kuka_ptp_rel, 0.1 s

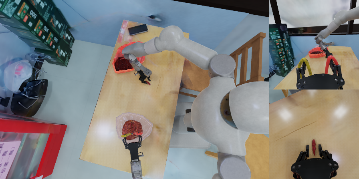R joints 78 37 -140 -44 57 -65 79, 320 -293 26, -53 47 -71, 67 75 -1, 28. L joints -75 57 115 -82 -93 -42 -57, 419 110 266, 18 -98 10, -98 -18 1, 70. Camera 404 85 1172, 1 -26 -97, -100 -3 0

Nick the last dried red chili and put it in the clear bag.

R: PTP_REL {A1 -0.54, A2 -0.01, A3 0.64, A4 0.44, A5 -0.14, A6 0.00, A7 0.18}
R: GRIP(28.2)
L: GRIP(70.6)
